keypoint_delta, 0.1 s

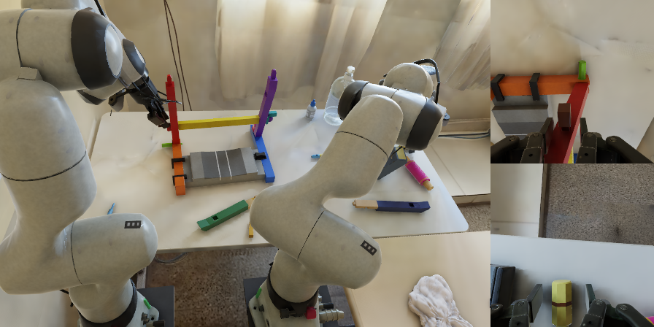R 690 904 950, 26 96 2, 18 -3 -98, 52. L -210 767 867, 37 92 9, -19 -3 98, 35. Camera 922, 5 74 67, 100 -7 0

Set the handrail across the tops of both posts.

R499501500500499497499501506 L500500500500500504501500495
